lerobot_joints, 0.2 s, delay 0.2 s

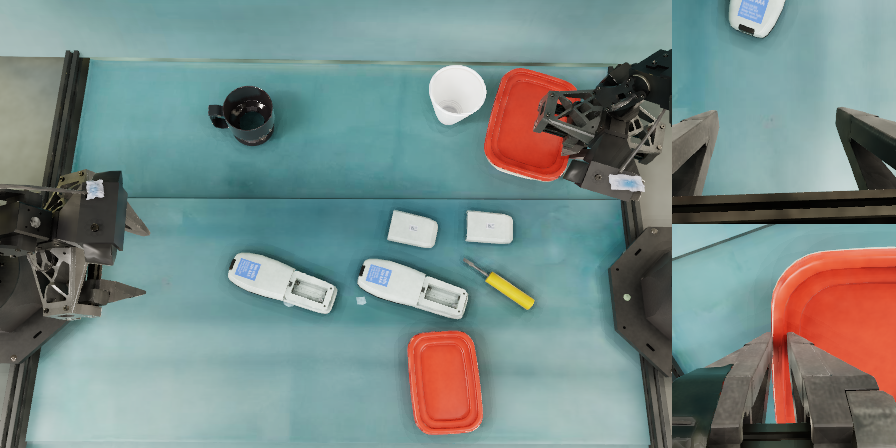R joints -54 -11 48 2 49 -129, 201 -315 62, 2 5 -100, 27 96 5, 8. L joints 2 -44 56 0 50 0, 10 240 157, 2 -46 -89, -100 -4 0, 66. Camera -144 7 835, 29 1 -96, 2 -100 0
{"right_j1.pos": -53.7, "right_j2.pos": -10.5, "right_j3.pos": 48.4, "right_j4.pos": 1.9, "right_j5.pos": 49.4, "right_j6.pos": -129.4, "right_grip.pos": 12, "left_j1.pos": 1.8, "left_j2.pos": -43.8, "left_j3.pos": 56.4, "left_j4.pos": 0.4, "left_j5.pos": 49.8, "left_j6.pos": -0.4, "left_grip.pos": 98}

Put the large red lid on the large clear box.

{"right_j1.pos": -53.8, "right_j2.pos": -9.8, "right_j3.pos": 48.6, "right_j4.pos": 2.1, "right_j5.pos": 48.7, "right_j6.pos": -129.5, "right_grip.pos": 0, "left_j1.pos": 1.8, "left_j2.pos": -43.8, "left_j3.pos": 56.4, "left_j4.pos": 0.4, "left_j5.pos": 49.8, "left_j6.pos": -0.4, "left_grip.pos": 99}
